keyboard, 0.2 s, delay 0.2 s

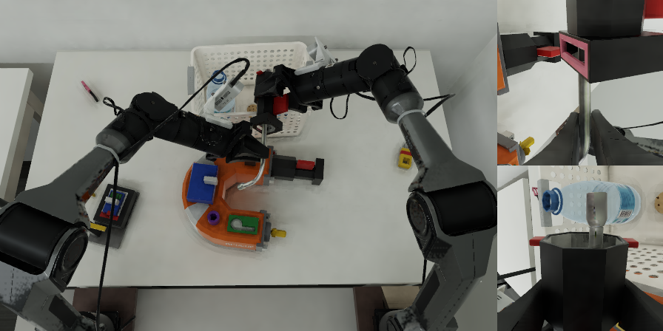R 47 659 421, -76 63 16, 64 77 -4, 50. L 27 671 306, 86 50 -7, 50 -87 -4, 8. Camera 856, 1 92 39, 100 -1 0

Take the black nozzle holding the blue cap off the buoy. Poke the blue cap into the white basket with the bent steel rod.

R> x14 L> x8
